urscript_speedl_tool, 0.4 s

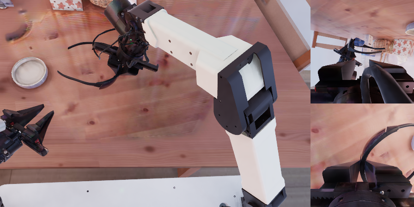R -48 642 363, -29 96 1, -94 -29 18, 8. L -209 592 220, 55 30 78, -83 15 53, 30. Camera 725, 8 92 39, 100 -8 0

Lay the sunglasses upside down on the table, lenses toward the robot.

speedl(in_tool([0.064, -0.018, -0.079, -0.58, 0.30, 0.27]), a=5) # right
rq_move(255) # right
speedl(in_tool([-0.063, -0.070, 0.056, 0.56, -0.24, 0.31]), a=5) # left
rq_move(168) # left
